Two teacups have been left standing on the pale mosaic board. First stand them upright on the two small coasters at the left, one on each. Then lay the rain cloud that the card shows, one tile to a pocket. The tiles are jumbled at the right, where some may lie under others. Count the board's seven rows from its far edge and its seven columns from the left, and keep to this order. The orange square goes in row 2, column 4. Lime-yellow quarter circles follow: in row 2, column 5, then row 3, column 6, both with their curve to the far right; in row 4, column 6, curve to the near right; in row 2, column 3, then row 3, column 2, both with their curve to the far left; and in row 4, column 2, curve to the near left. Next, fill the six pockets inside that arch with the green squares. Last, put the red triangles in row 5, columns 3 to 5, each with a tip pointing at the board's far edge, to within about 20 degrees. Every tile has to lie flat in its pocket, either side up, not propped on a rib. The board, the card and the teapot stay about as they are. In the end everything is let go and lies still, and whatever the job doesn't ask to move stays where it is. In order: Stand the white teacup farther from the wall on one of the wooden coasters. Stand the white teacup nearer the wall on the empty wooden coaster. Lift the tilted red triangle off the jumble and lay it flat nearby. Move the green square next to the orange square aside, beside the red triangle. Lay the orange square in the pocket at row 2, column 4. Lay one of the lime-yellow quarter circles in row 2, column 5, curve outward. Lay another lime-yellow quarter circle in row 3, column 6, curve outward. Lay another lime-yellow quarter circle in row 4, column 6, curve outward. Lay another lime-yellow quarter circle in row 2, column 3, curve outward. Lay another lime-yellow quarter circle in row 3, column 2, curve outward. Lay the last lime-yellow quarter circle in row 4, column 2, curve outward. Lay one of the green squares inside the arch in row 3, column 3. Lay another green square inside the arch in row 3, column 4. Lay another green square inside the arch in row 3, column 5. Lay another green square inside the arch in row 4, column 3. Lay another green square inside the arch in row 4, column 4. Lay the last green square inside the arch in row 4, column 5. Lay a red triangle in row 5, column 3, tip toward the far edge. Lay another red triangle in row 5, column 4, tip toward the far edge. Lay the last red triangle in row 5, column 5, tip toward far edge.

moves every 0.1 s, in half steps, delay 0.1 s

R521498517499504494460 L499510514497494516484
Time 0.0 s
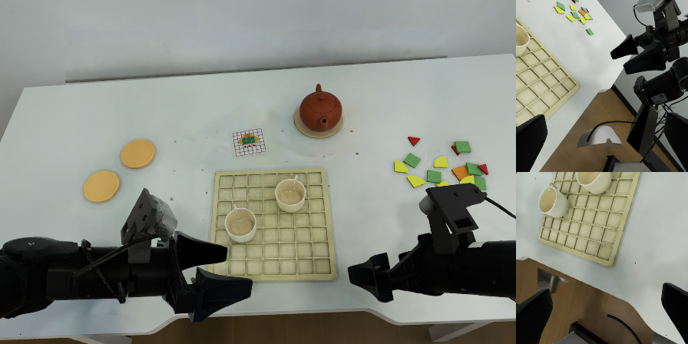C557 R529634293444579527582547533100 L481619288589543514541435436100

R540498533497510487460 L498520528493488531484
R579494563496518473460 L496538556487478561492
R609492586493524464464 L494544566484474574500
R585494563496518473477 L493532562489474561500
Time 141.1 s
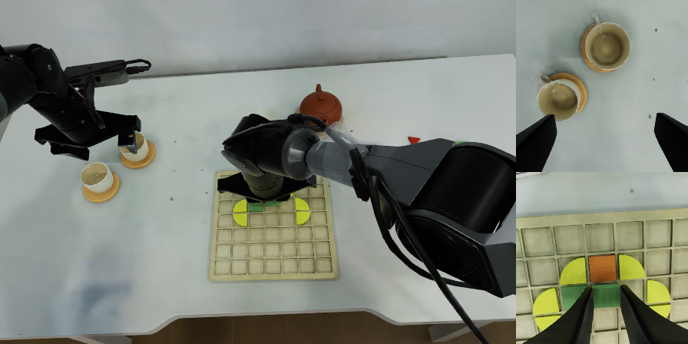C557 R492655333507598519600493499024 L421632347501598517600497508083

R500496500
hold
hold
hold
hold
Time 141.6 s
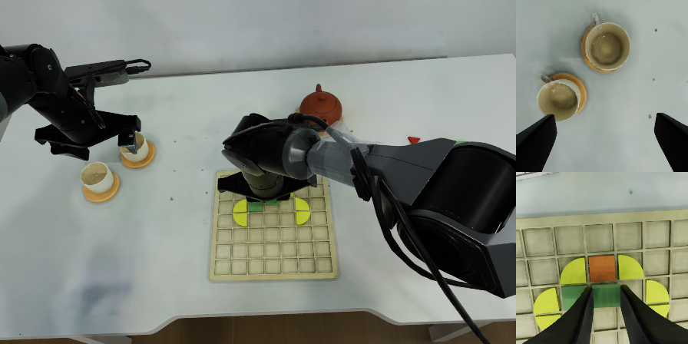C557 R492654333507598519600493499024 L421632347501598517600497508083

R501514494496500497490
R504528491495500497490
R504526491495500497490
R502522492
R501514494
R499510496
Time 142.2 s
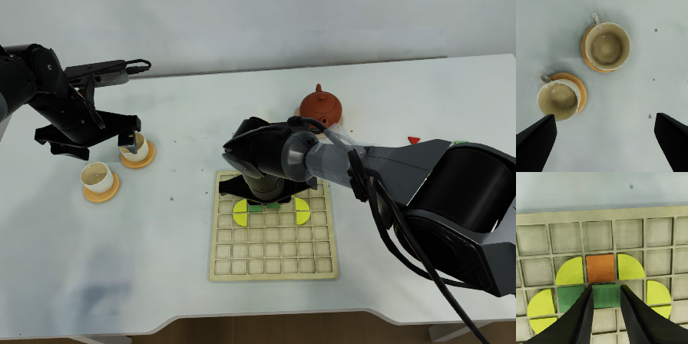C557 R492656332508598518600492499024 L421632347501598517600497508083

R499508496
R499506496
R498504498
hold
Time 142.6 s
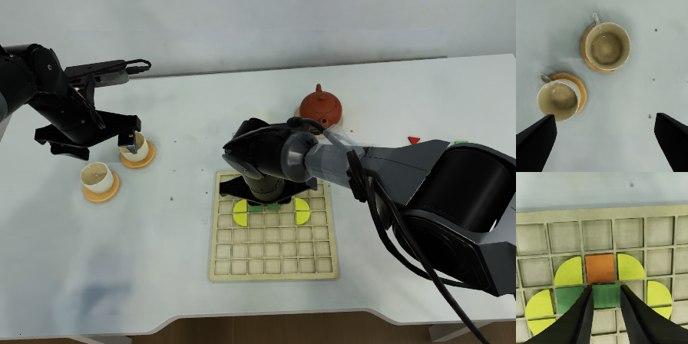C557 R492656332508598518600492499024 L421632347501598517600497508083

R491502492495500503490
R486502487494500507490
R488500489494498507490
R493498494
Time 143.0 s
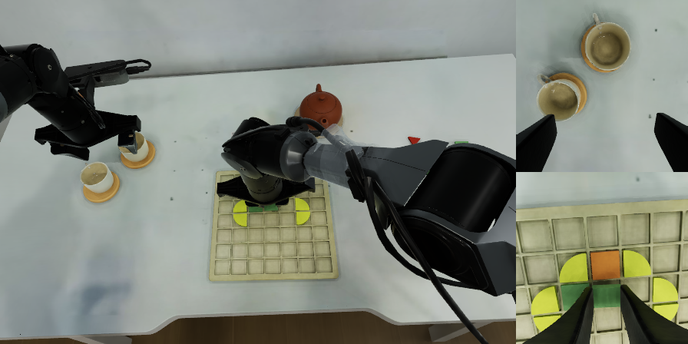C557 R491657331506599516600494499024 L421632347501598517600497508083

R496498497
hold
hold
hold
hold
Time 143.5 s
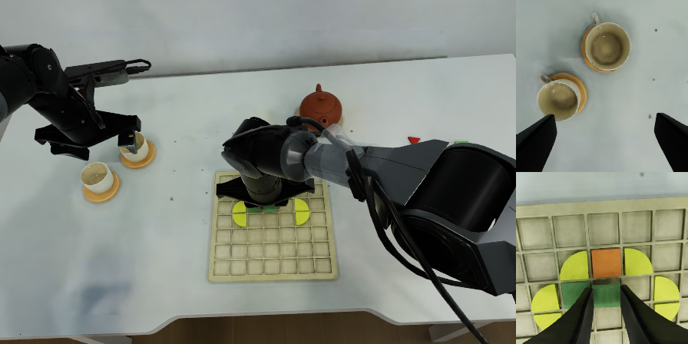C557 R490657331506599515600494499024 L421632347501598517600497508083

hold
R500498500500500500514
R500498500502500500511
R500498500502500500507
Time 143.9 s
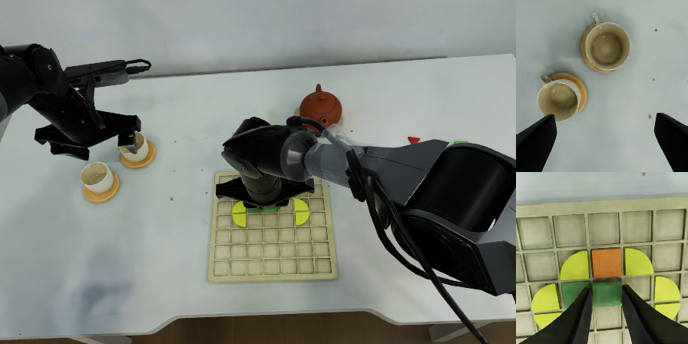C557 R490657331505599515600495500030 L421632347501598517600497508083

hold
R502496502
hold
hold
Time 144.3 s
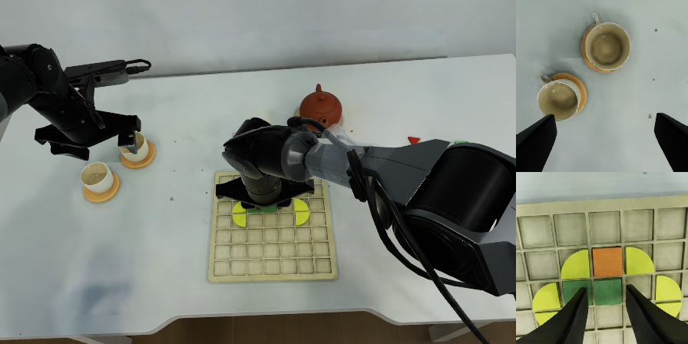C557 R490657330504599515600496500034 L421632347501598517600497508083

hold
hold
hold
hold
hold
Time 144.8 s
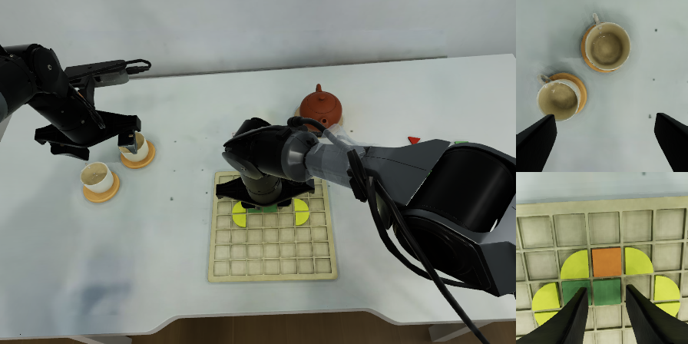C557 R490657330505599515600495500034 L421632347501598517600497508083

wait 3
R504476499
R510452500
R560452496493530503500
R608464492487560503500
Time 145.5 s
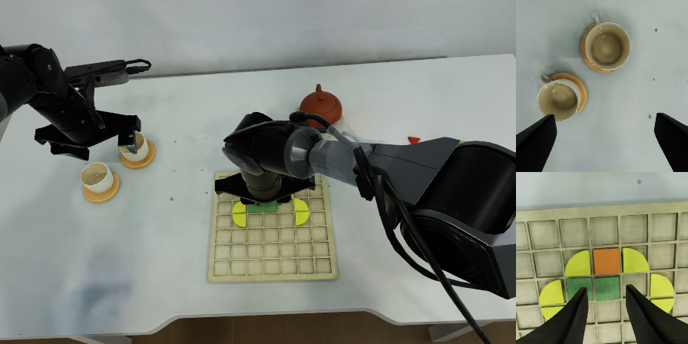C557 R491652331503599516600497499034 L421632347501598517600497508083

R650484488480586506500
R668498486480596508500
R667504484481596512500
R660504487485594515500
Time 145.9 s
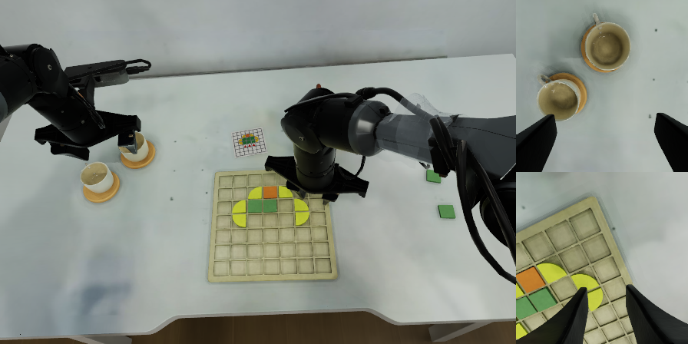C557 R515648329507600506590497457034 L421632347501598517600497508083

R655502490490594518500
R655502490492594519500
R653502489494594521500
R653502489495594522500
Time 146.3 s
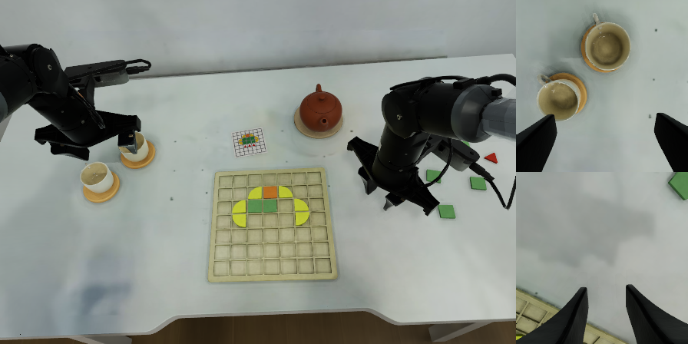C557 R543648327500600499556499417034 L421632347501598517600497508083

R641502491498586520500
R628504492500578518500
R597518496501562515500
R572530497501550513500
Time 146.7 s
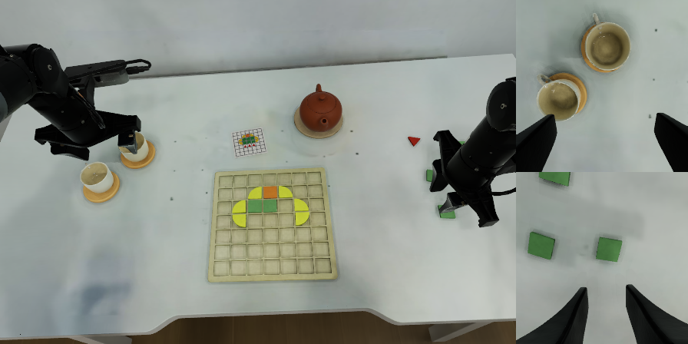C557 R567648325490600500512502401034 L421632347501598517600497508083

R539532500500530508500
R516534499499514506500
R504524499499504504500
R500516498
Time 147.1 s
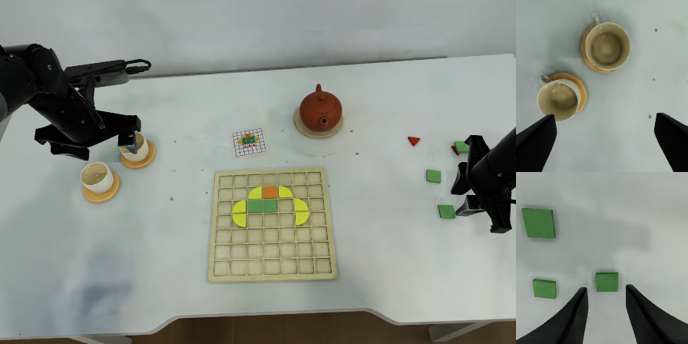C557 R574652325488599504495503400034 L421632347501598517600497508083

R500510498
R498510498
R498510498
R498508498
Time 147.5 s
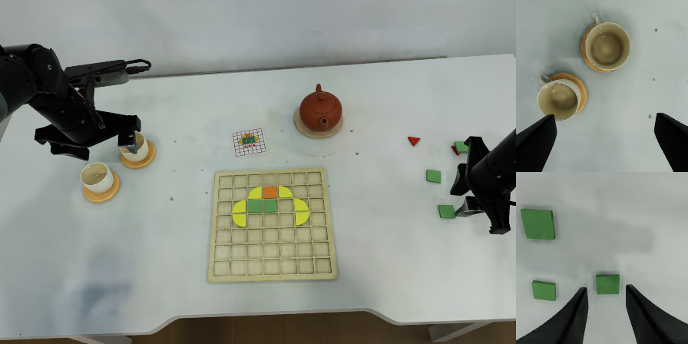C557 R574653325487599504496504400034 L421632347501598517600497508083

R500508498
R500504498
hold
hold
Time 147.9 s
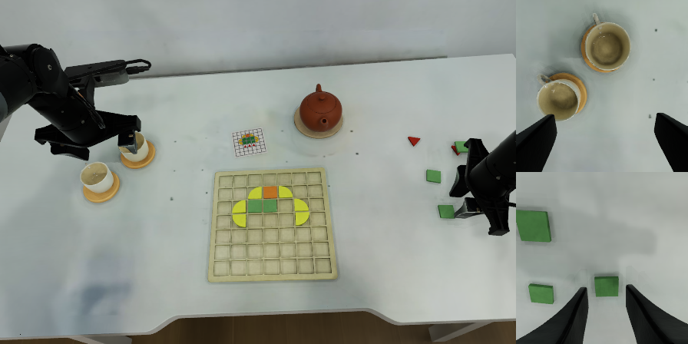C557 R574654325486599503495503400034 L421632347501598517600497508083

hold
R498510500498500502500
R496520499
R496524501497500504500
R497524504
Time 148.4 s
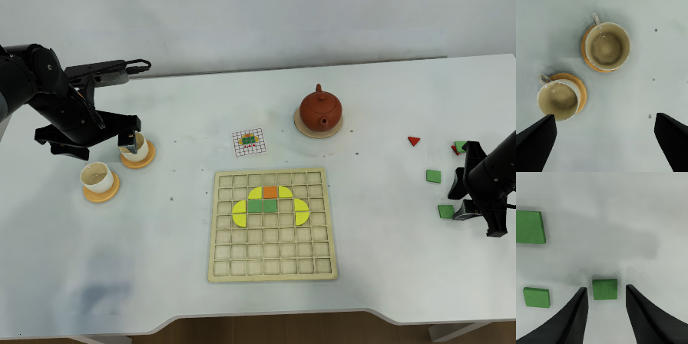C557 R573656325485599502495501400034 L421632347501598517600497508083

R497518504
R497514504500500502500
R498508502
R500504502
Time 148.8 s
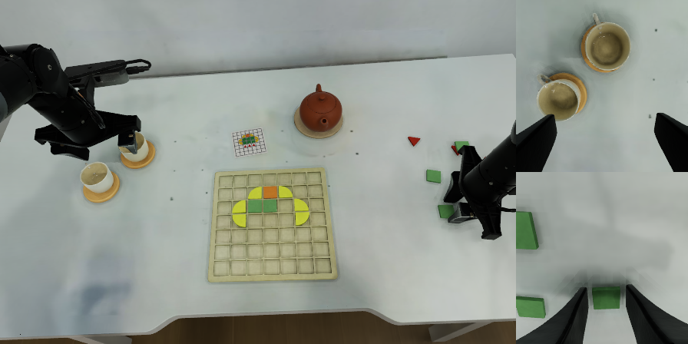C557 R573659325484599501494500400034 L421632347501598517600497508083

hold
hold
R500500502500500498478
R500500502500500498478
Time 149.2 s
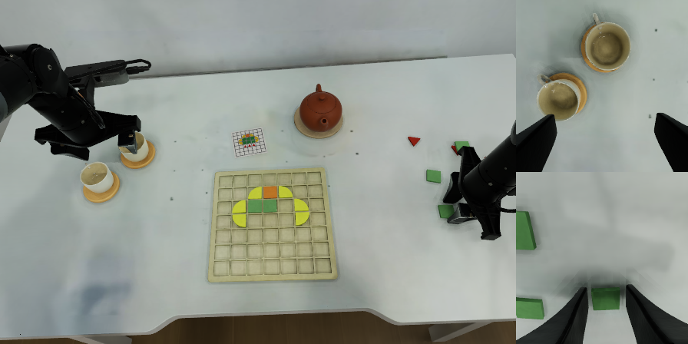C557 R573659325484599501494500400029 L421632347501598517600497508083

R502500502500500500488
R500500502500500500489
R500500502500500500489
hold
R500478500
R502454498
R463440502499474496490
R423434504498448489490
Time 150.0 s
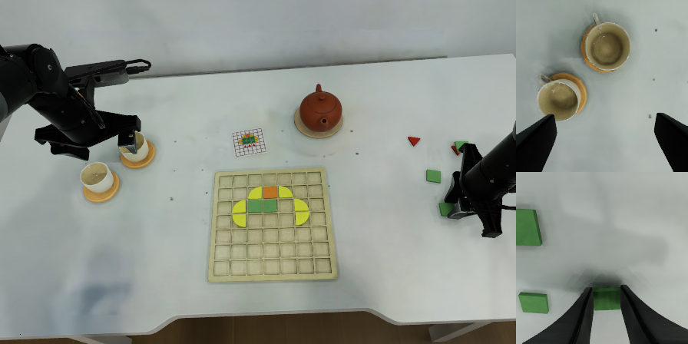C557 R572656326484599501495501400024 L421632347501598517600497508083

R380454506497422485490
R362472506498410481490
R356484507500406480490
R356490507503404478490
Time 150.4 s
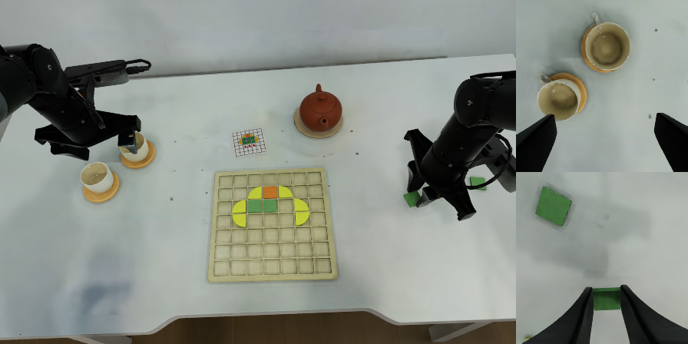C557 R553650328491600497536500407024 L421632347501598517600497508083

R357492509505402478490
R359490509506402479490
R361490512510404482490
R361490512512404482490
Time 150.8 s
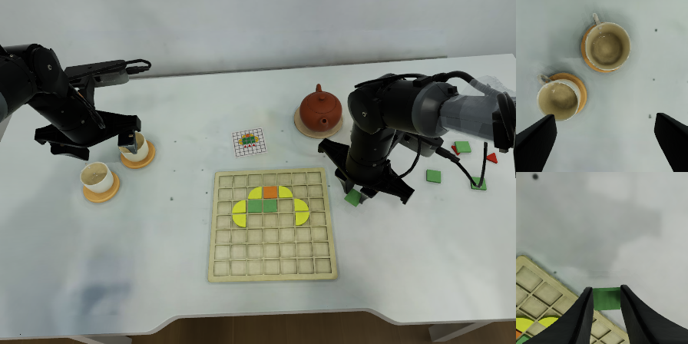C557 R527650331503600499579497439024 L421632347501598517600497508083

R375490513513412484490
R387492511513420486490
R416506509510438490490
R439518510510452492490
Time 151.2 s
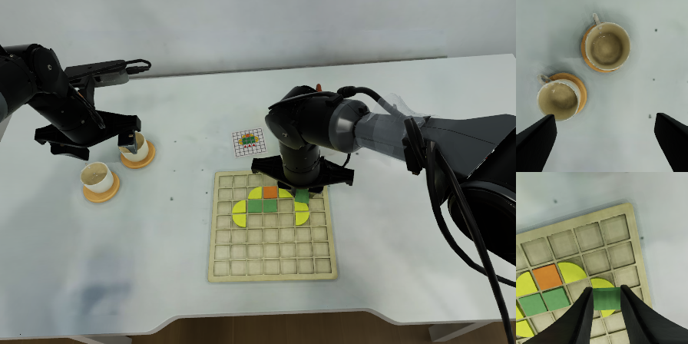C557 R504650333506599509598495483024 L421632347501598517600497508083

R470522506505472495490
R487518505505486497490
R494504507504494499490
R496496507
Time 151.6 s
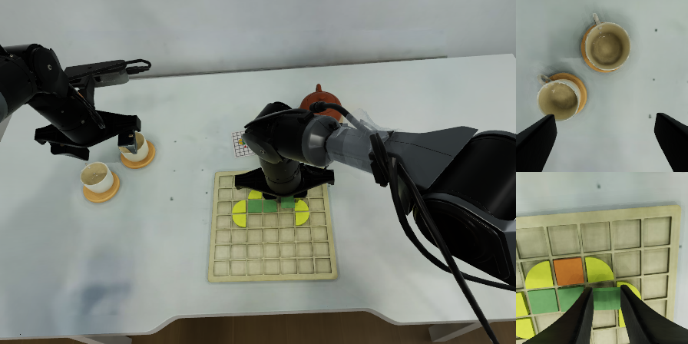C557 R499655333508599511600492498024 L421632347501598517600497508083

R497492505
R497490505
R497490505
R497490505
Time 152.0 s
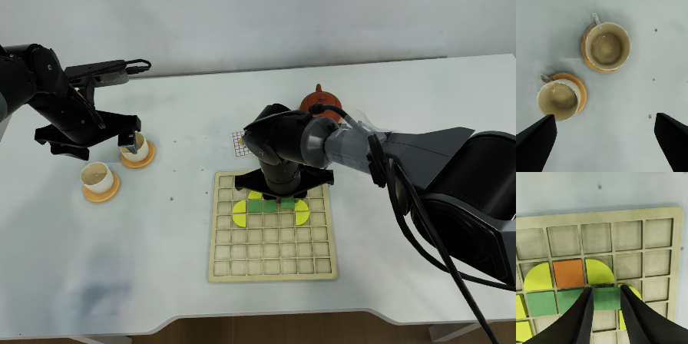C557 R499655333509599512600492498024 L421632347501598517600497508083

R497492504
R498492502
R500494502
R500494502
R500496500
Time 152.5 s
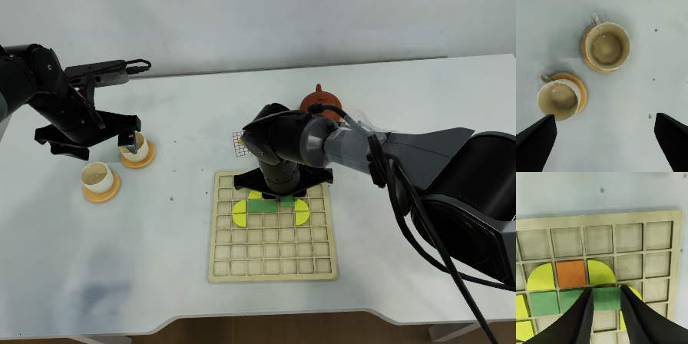C557 R499655333508599513600492499024 L421632347501598517600497508083

hold
hold
hold
hold
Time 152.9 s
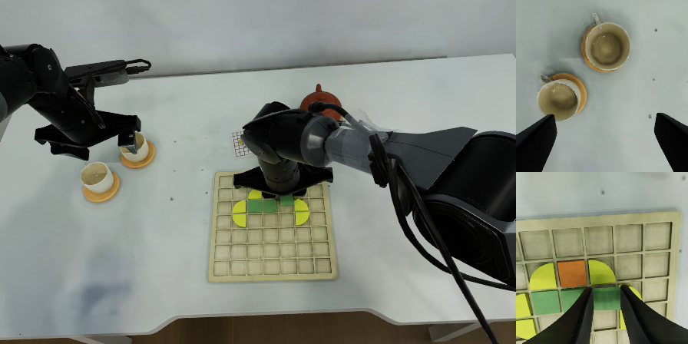C557 R499654333508599513600492499024 L421632347501598517600497508083

R501514496496500499490
R502526492495500497490
R502524492495500497490
R502520492
R501514494
R499510496
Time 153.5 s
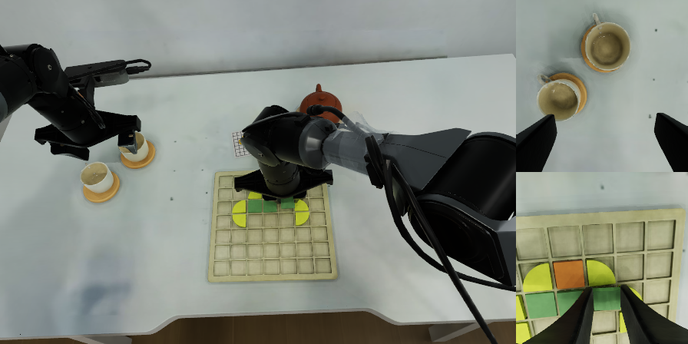C557 R499656333509599512600491500024 L421632347501598517600497508083

R499510496
R501510496
R494508491495500503490
R487508485492500507490
R488504487492500507490
R491500492495500505490
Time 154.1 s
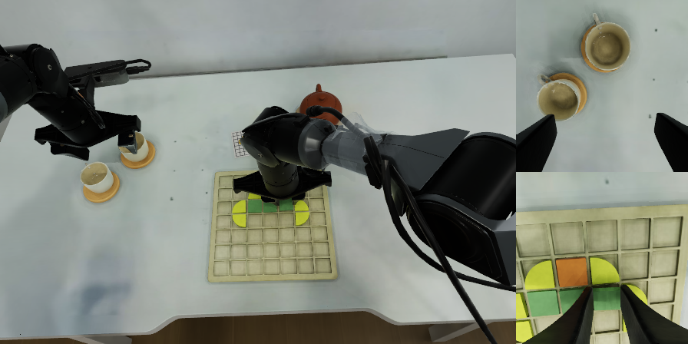C557 R498657332507599510600492500024 L421632347501598517600497508083

R496500497
hold
hold
hold
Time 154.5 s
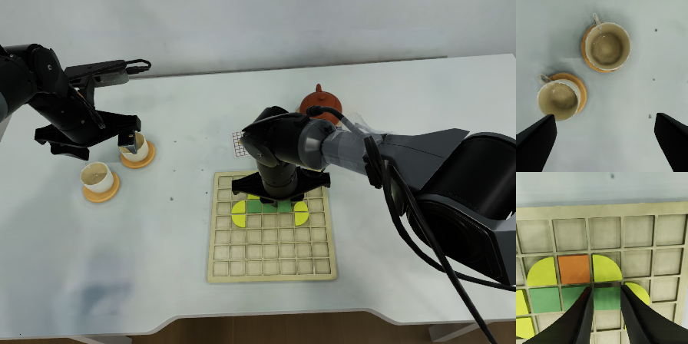C557 R497657331507599509600493501024 L421632347501598517600497508083

R498500498500502502514
R498500500500502500511
R500500500500502500507
hold
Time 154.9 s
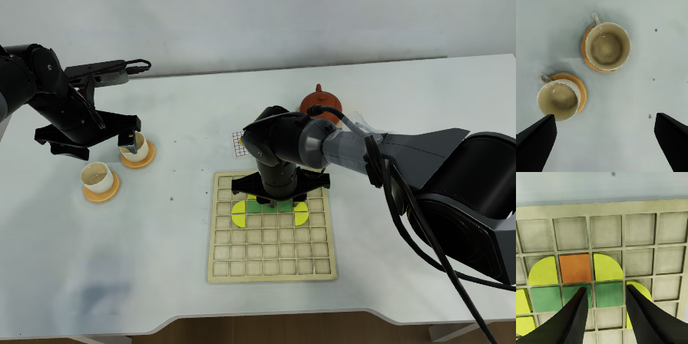C557 R497657331506599508600494500034 L421632347501598517600497508083

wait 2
R508474502
R516450503500498498500
R565446512502504498500
R610454519504508501500
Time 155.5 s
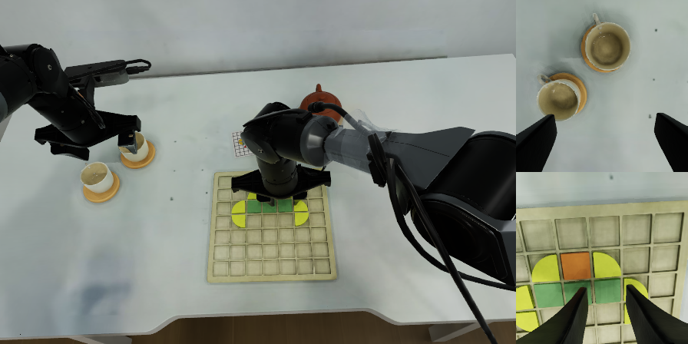C557 R498654331505599509600495500034 L421632347501598517600497508083

R651476521504514503500
R665492524505516503500
R665496524507514506500
R663496524507514506500
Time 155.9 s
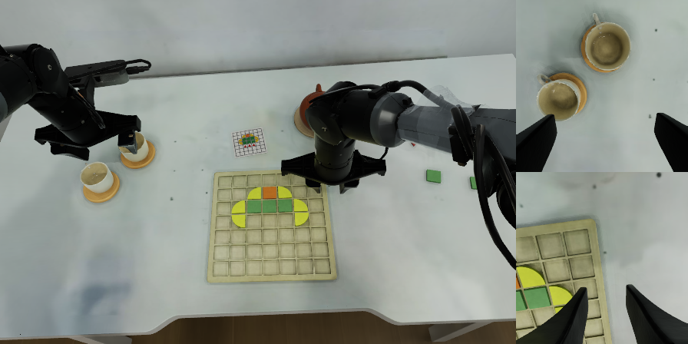C557 R522649334506599509600495491034 L421632347501598517600497508083

R663496524507512506500
R663496522507512504500
R651496519507512504500
R639498517505510503500
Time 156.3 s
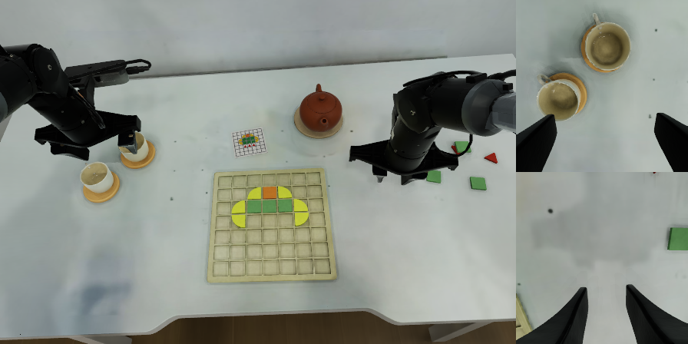C557 R549649338504599512598498482034 L421632347501598517600497508083

R607512514505508503500
R581524511504506503500
R548528506
R524532503
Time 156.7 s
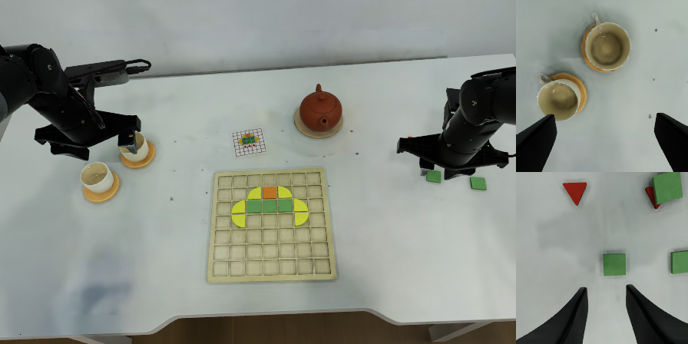C557 R567650341503599514597500477034 L421632347501598517600497508083

R510524500
R505514497
R503508496
R503506496
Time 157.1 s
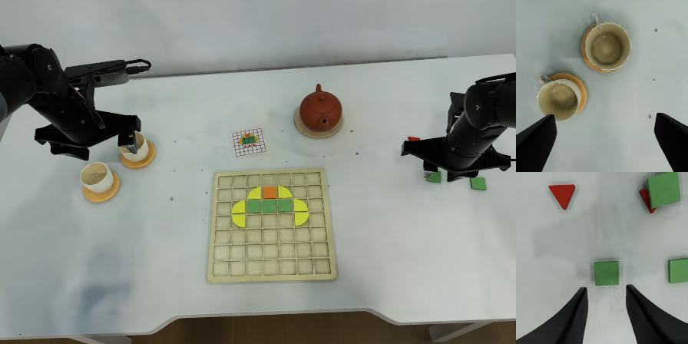C557 R569653342503599515597501477034 L421632347501598517600497508083

R503504496
R503506496
R503504496
R503504496
hold
